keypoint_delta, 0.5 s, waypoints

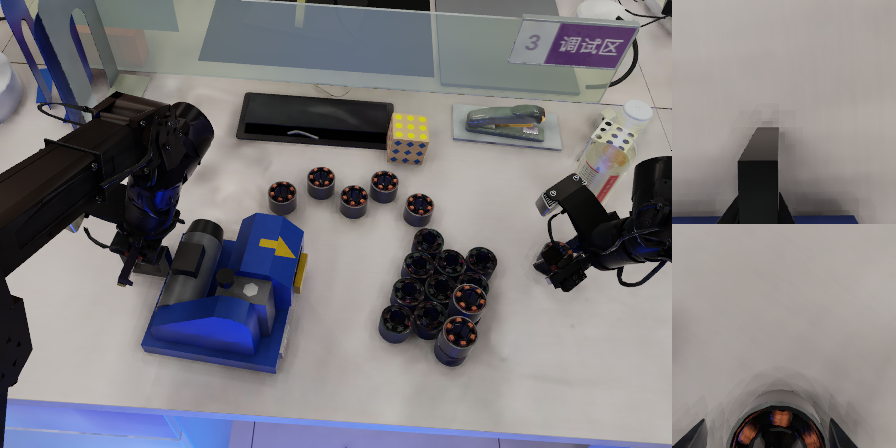R 341 686 437, -29 88 38, 81 1 59, 57. L -227 655 411, -32 95 5, 16 0 99, 14. Camera 715, 3 82 58, 100 -4 0

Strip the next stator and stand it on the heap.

R501505502521499521474497488 L507502497511504483514504511
